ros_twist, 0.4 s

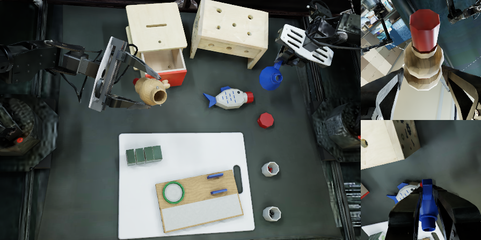R 161 -226 153, 20 13 -97, -38 -90 -20, 14. L 8 144 277, -37 -93 4, 81 -30 51, 52. Camera -252 200 863, 32 -18 -93, -6 -98 17

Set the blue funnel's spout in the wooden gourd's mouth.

right_twist: {linear: {x: -0.046, y: 0.058, z: 0.078}, angular: {x: 0.04, y: -0.49, z: -0.02}}
right_gripper: {position: 0.000}
left_twist: {linear: {x: -0.039, y: 0.005, z: 0.019}, angular: {x: -0.14, y: 0.41, z: -0.20}}
left_gripper: {position: 0.039}
